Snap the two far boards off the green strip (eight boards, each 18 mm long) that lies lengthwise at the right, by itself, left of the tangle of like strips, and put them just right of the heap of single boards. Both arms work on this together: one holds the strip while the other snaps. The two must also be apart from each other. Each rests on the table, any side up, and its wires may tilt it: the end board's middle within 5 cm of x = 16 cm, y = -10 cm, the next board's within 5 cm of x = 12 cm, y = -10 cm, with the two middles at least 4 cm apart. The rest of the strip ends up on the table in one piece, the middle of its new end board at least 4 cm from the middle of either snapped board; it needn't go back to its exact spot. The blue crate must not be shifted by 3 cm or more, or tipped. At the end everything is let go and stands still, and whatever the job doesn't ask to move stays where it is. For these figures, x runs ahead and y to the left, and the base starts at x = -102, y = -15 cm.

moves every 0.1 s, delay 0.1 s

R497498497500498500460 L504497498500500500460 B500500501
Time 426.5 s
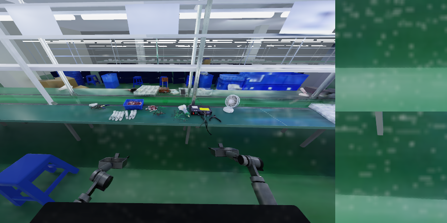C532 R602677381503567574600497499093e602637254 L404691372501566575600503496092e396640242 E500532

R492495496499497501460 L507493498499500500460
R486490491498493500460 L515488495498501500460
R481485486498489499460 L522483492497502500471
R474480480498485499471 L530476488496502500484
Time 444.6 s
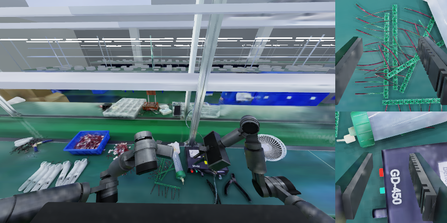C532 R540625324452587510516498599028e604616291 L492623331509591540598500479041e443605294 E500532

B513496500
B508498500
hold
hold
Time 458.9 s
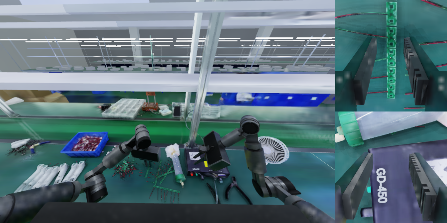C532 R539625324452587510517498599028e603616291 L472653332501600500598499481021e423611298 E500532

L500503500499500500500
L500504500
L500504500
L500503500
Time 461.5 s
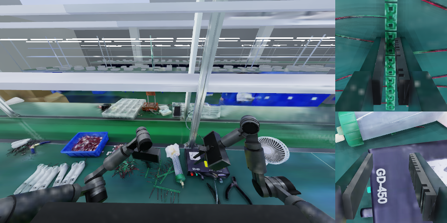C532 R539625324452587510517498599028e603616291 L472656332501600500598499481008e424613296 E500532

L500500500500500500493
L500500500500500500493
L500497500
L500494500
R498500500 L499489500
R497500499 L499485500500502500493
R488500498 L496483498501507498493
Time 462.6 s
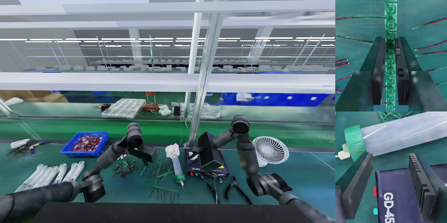C532 R529626323452587508515499599028e595615293 L468647330506600503591496459008e418612298 E500532

R442502494500496499500 L480496490506532494493
R439503493499497499500 L478497489506534493493
R437503493500497500500e453491496 L478498489506536493493
R438502493500496500500e454490494 L478498490506535493493
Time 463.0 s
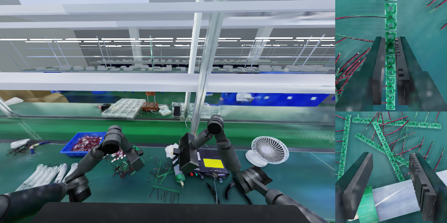C532 R505627321453588506511500599028e580612294 L460644326519598505559493420008e401613297 E500532

R439502493499496500500 L479497490505533493493
R446503494 L481498491505529494493e466499487
R452503494500498499500 L483498491504526494493e471499487
R460506496 L487499493503520496493
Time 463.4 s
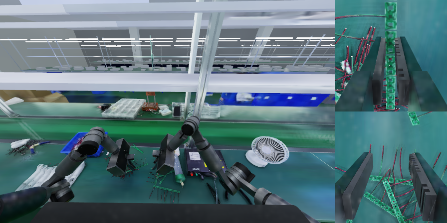C532 R481629319453588503507501600028e563607292 L452643322530595501514497401008e385613292 E500532

R467510497500498500500e476494488 L489499495502515497493
R479511498e483500487 L494499497501508498493
R487510498 L497500499
R494506499
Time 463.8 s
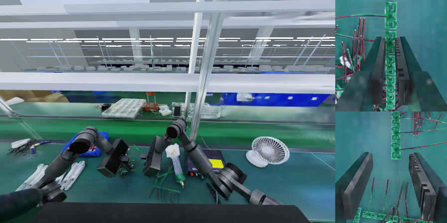C532 R469632319453588502505500600028e555604289 L449643320534594498496499400008e379612290 E500532

R498503500
hold
hold
hold
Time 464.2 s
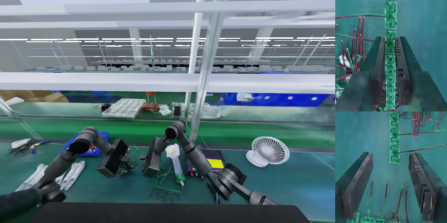C532 R468634319453588502505501600028e554605288 L448643320534594498496499400008e378612290 E500532

hold
R498503500500499500489
R496505501500499500489
R495506502500500500494
R495506502
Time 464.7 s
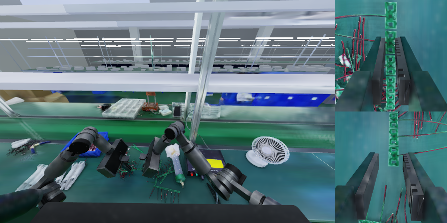C532 R467635319453588502504501600018e554605288 L448643320534594498496499400008e378612290 E500532

R498504501500499500482
R500501500500499500482
R500500500500500500492
R500500500499500500493
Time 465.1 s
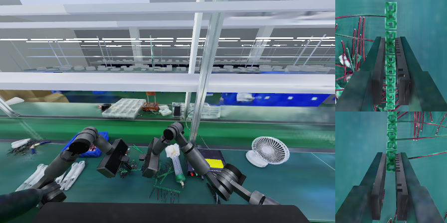C532 R466636319453588501504500600008e554604288 L448643320534594498496499400008e378612290 E500532

R500500500499500500493
R500500500500500500493
R500500500500500504493
R500501500500500508493
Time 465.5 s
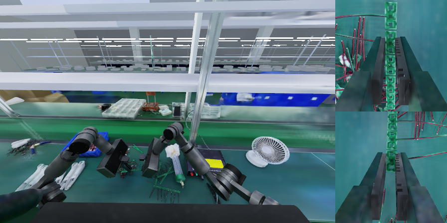C532 R466636319452588501503501600008e555606287 L448643320534594498496499400008e378612290 E500532

R500501500500500516493e518532478
R500501500500500523493e526542468
R501503499500501528493
R501504499500501530493
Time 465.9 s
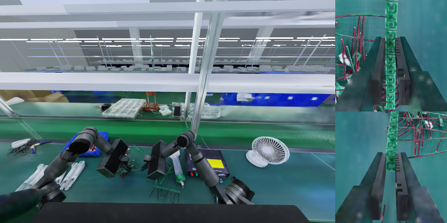C532 R466637319431572502502500600008e562618278 L448643320534594498496499400008e378612290 E500532

R502503499499501528493
R503501500499501526493
R503501500499501519493
R503501500499501512493
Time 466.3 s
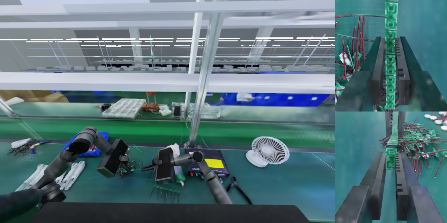C532 R466637319408540502503500600008e572630261 L448643320534594498496499400008e378612290 E500532

R502499500500500505493
hold
hold
hold
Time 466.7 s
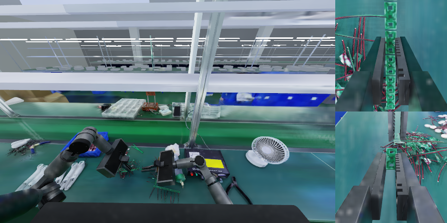C532 R466637318406533502503500600008e573631258 L448643320534594498496499400008e378612290 E500532

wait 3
R500503506500500498493
R500505512500500495493
R500510524500501489493
R499515534500501485493
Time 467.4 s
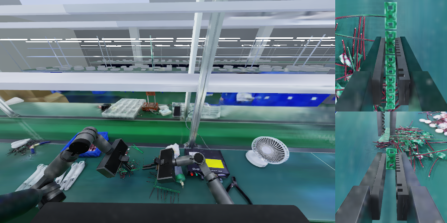C532 R467639323408538503504500600008e572629263 L448643320534594498496499400008e378612290 E500532

R496517541500500482493
R495520544500500480493
R494519541500500481493
R495519538500500483493
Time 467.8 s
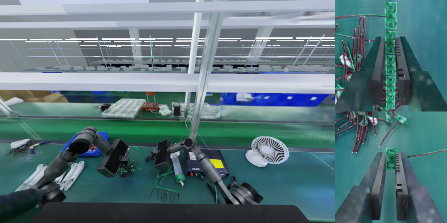C532 R466647340421561503505501600008e568618282 L448643320534594498496499400008e378612290 E500532

R497516528500500488493
R497512518501500492493
R498508508500500496493
R499504502
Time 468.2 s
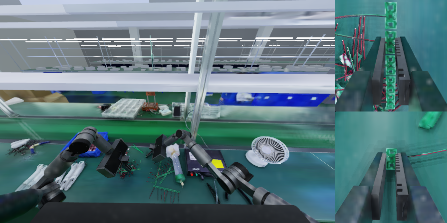C532 R465654350432573503505501600008e562605293 L448643320534594498496499400008e378612290 E500532

R500502500
hold
hold
hold
R501497500500500500521
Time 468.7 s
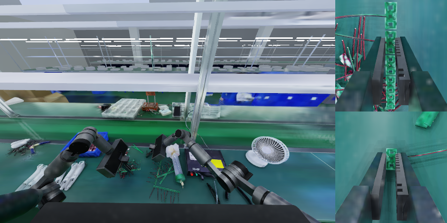C532 R465655350432574503505501600008e561604293 L448643320534594498496499400008e378612290 E500532

R501495500500500500521
R502490500500500500514
R503485500
R504479491500500498500
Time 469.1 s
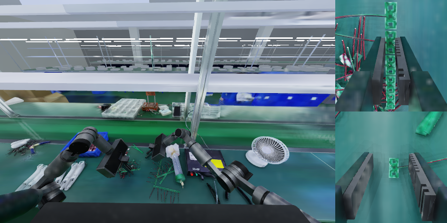C532 R465651350432573503505501600027e561604293 L448643320534594498496499400008e378612290 E500532

R504476482500500496500
R502473466501499492500
R501472453500499489500e483502487
R497475449500499488500e476498485
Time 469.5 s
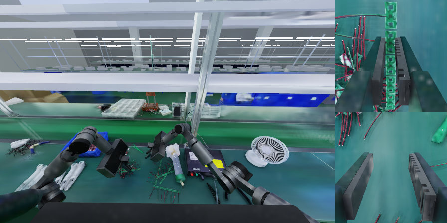C532 R467641340439579503505500600027e560605292 L448643320534594498496499400008e378612290 E500532

R495481449500499488500
R494491461501499491500
R493499474501499494500
R494503487
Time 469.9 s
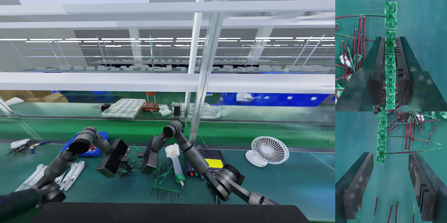C532 R464634321451587502504499600027e552603287 L448643320534594498496499400008e378612290 E500532

R496505496
R498503500
hold
hold
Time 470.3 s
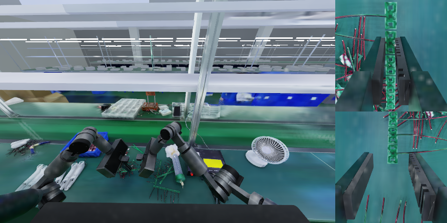C532 R463636319453588502504500600027e550603286 L448643320534594498496499400008e378612290 E500532

hold
R498502501499500501489
R497505501499501501489
R496505501499501500494
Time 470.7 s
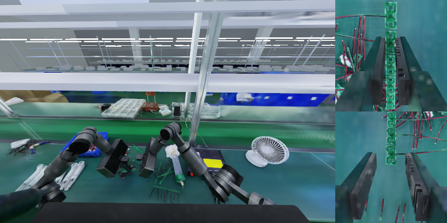C532 R463637320453588502504500600020e550603286 L448643320534594498496499400008e378612290 E500532

R496505501
R498503500500500500482
R499501500500500500482
R500500500500500500492
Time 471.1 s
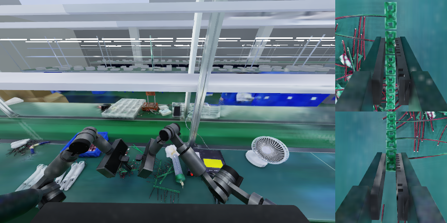C532 R462638320453588501505501600008e550604286 L448643320534594498496499400008e378612290 E500532

R500500500500500500493
R500500500500500500493
R500500500500500504493
R500500500500500508493
R500501499501500516493
R500502500501500523493
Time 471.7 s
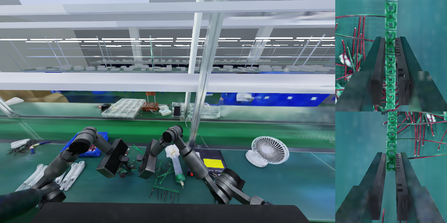C532 R461638319445583502504501600008e553609282 L448643320534594498496499400008e378612290 E500532

R501503499500501528493
R502503500500501530493
R502503499500501528493
R503502500500501526493
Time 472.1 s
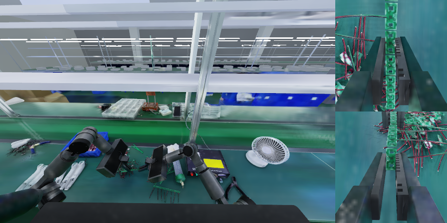C532 R462639320417555503504500600008e566625268 L448643321534594498496499400008e378612290 E500532

R503501500499501519493
R503501499498501512493
R501499499500500506493
hold
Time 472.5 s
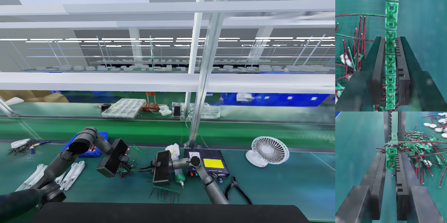C532 R462639319406533503504501600008e570630258 L448643321534594498496499400008e378612290 E500532

hold
hold
R501504504500500495493 L501503495501501503493
R502507508500500491493 L501506491501501506493
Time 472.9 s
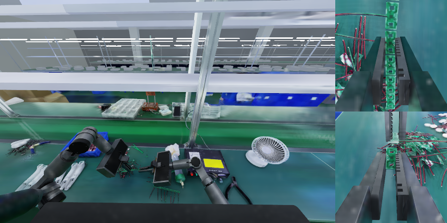C532 R462640320406535503504501600008e570630260 L448643320532595498496500400008e380612290 E500532

R501513517500500484493 L501511483500501511493
R501519522500500478493 L502515477501501515493
R499520525501500477493 L503517475502501516493
R498523524500500476493 L502519476501501516493
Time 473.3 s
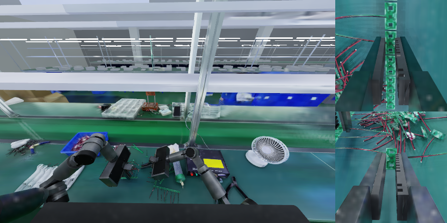C532 R463646327417556504505501600008e568625270 L449649312516599498495499400008e386614292 E500532

R498519518500500482493 L502517482501501512493
R499515513501499488493 L501514488501500508493e528519487
R500510505500499494493 L501509494500500504493e524520483
R500504502 L501506497
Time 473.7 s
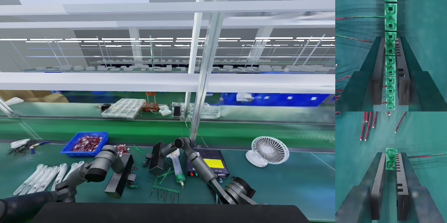C532 R463654334432573504505500600008e562615282 L449655305501600500494500400008e396618291 E500532

R499502500 L500503499
Le503503497
hold
hold
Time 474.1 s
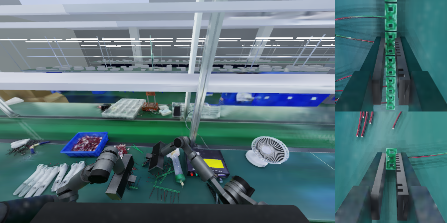C532 R463655334433574503505500600008e562615283 L449656305500600500494500400008e398621288 E500532

hold
hold
R500498500500500500521 L500497500500500500521
R500496500500500500521 L500495500500500500521
